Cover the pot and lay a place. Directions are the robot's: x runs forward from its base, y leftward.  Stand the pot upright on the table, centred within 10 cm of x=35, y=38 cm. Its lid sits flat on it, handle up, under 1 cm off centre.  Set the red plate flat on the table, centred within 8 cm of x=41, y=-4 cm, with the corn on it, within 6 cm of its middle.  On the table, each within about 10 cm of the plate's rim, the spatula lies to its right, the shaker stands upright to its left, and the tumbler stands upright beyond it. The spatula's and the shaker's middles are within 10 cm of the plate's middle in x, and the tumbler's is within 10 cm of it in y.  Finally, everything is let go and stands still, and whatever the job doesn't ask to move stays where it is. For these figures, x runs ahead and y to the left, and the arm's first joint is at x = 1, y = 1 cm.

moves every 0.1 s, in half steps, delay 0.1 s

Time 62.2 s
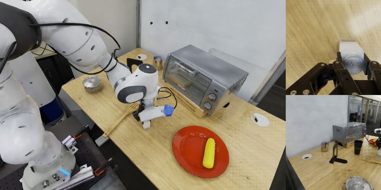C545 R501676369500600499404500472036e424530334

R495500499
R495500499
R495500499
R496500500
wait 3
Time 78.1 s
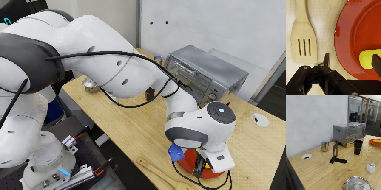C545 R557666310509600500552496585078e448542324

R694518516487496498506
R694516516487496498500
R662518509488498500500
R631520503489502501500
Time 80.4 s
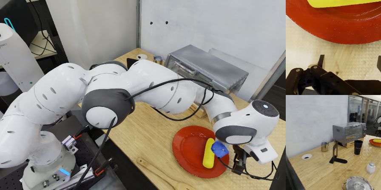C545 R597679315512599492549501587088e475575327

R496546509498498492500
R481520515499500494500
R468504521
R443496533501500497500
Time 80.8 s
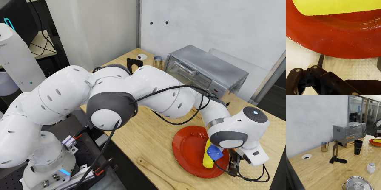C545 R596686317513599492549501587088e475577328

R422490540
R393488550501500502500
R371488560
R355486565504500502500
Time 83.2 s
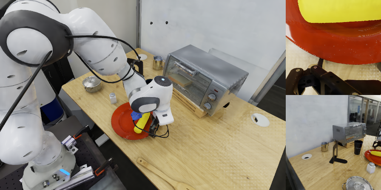C545 R515686362497600499548503588088e438537339

R489490501503500494500
R489492501
R492492502
R497494502
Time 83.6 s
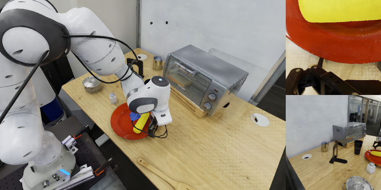C545 R514685362500600500548500588088e436536339

hold
hold
hold
R503504501
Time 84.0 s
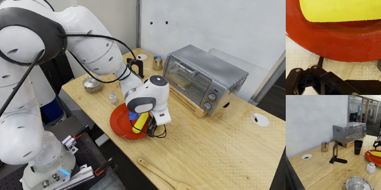C545 R513684362500600500548500588088e435536338

R503504501
R503504501
R503504501
R503504501
R503504501
R503504501
R503504501
R503504501
R503504501
R503504501
R503504501
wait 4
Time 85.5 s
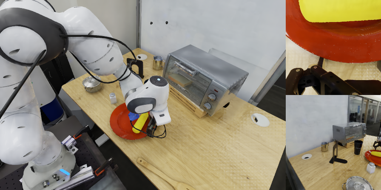C545 R513685362500600500548500588088e436536339

hold
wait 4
R506486494
R513474490
R512448481
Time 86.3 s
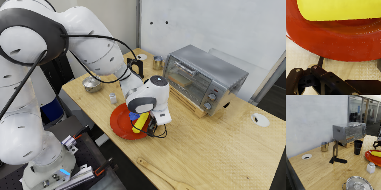C545 R515684363501600500548499588088e435536338

R508426470
R504418419499504503487
R504418371498504504487
R504434330499506505476
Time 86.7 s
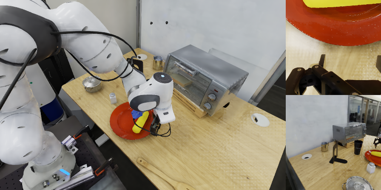C545 R518678359502600501551499586080e433534336

R499452309500506504486
R496468308500508504476
R491480316500506504486
R491488328500506504489
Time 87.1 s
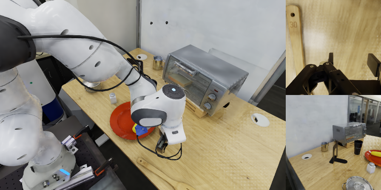C545 R523671327502600499557500582053e431532327

R494494337503504505500
R496504373
R500514403503498505500
R501516449503496505500
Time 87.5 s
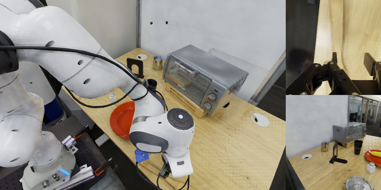C545 R523671304502600499560500580050e432532323

R500514479503496505500
R498508497502496503500
hold
hold
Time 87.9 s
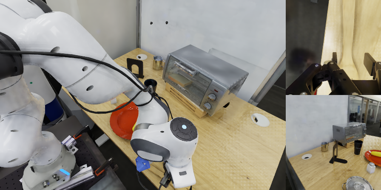C545 R523673301501600499560501580050e434533323

hold
hold
hold
R497498499
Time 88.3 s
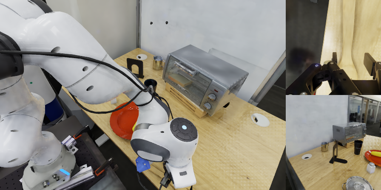C545 R523673302501600499559500581050e434533323

hold
hold
hold
hold
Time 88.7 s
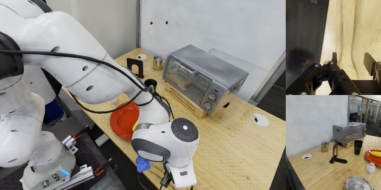C545 R523673302500600500558500581050e434533323

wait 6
R500522500
R502544499
R503558498
R507562496
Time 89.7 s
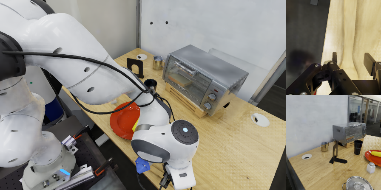C545 R522676302498600501559500581050e436534323

R512554498
R515544498
R516528500
R516516500
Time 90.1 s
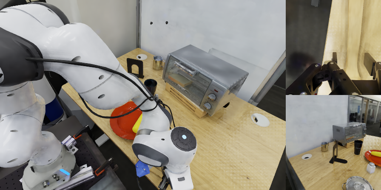C545 R522683301497600500559501581050e441537324

R515508498
R513506499
R509506499500500496460
R504504500501500497460
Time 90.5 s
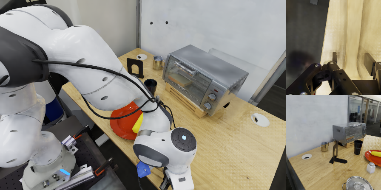C545 R523683301499600500559500581047e442538324

R501504502500500500460
R500502500500500500463
R500500500500500500474
R498500501500500500479
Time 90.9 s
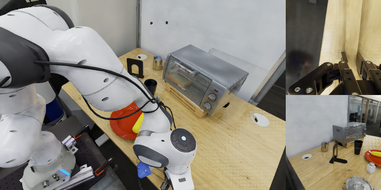C545 R524684301500600500559500581021e442537324

R498500501500500500479
R498500501500500500479
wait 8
R499472510500496500490
R498444520500492500490
R494432554500462500490
R488426583501434502490
R479438600500414504490
